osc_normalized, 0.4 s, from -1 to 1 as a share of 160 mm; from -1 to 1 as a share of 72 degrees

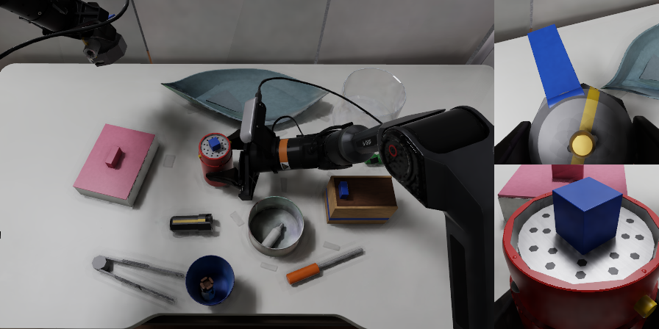R 363 34 57, 11 92 -37, 99 -11 1, 62. L 522 240 227, 40 -35 -85, -30 -92 24, 56. Camera 0 -28 706, 48 0 -88, 1 -100 0

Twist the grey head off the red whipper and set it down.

[0.000, 0.000, 0.000, 0.000, 0.000, 0.000, -0.03, 0.191, -0.039, -0.648, 0.127, -0.112, 0.051, 0.08]
